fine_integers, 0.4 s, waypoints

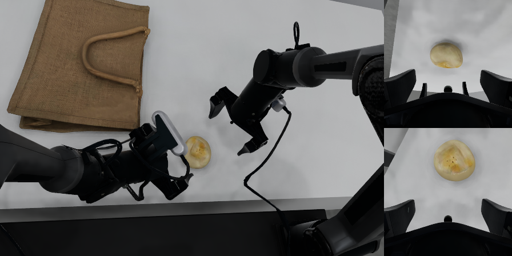R 244 -191 76, -16 18 -97, 85 53 -4, 99. L 183 -64 93, 35 -63 -69, 87 49 -1, 98. Camera -2 -2 720, 36 -15 -92, -5 -99 14
24373,-19114,7551,-14245,-25443,-1154,9933,18305,-6410,9286,11990,20733,-5273,9849

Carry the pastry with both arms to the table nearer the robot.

25719,-19767,7980,-14674,-25514,-1273,9980,18179,-5139,8270,12039,21246,-4869,9976
